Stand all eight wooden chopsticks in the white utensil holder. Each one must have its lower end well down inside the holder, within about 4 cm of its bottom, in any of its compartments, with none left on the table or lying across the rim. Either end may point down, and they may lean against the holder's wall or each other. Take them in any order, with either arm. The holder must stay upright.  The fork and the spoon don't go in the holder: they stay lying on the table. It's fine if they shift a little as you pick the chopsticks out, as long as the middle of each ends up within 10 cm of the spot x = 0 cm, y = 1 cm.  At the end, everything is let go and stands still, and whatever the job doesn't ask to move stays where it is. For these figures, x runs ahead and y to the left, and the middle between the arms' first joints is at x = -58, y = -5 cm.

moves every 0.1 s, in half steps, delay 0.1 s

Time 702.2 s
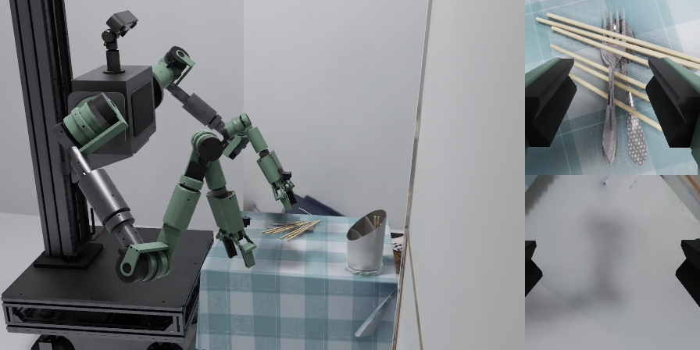C520 R484682587527596499553484417077e434666560 L523702731547586481464499407045e477661817

L469532513502502500480
L463556516502502502487
L467570513
L479564510
L490548505
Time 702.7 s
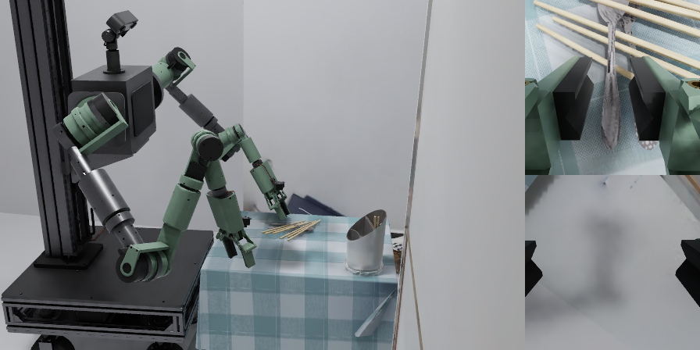C520 R484682587527596499553484417077e434666560 L516714733546587481462500407023e472666822

L498532502
L500522500
L498512500500502500477
L500504500500502500477
L498504502500500500486
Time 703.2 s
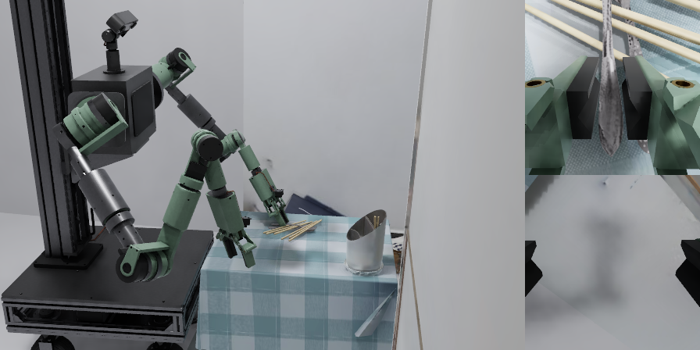C520 R484682587527596499553484417077e434666560 L516720732547586479462498407012e469668824

L498502502502500500492
L498502502502500500492
L498504502500500502491
L498504502
hold
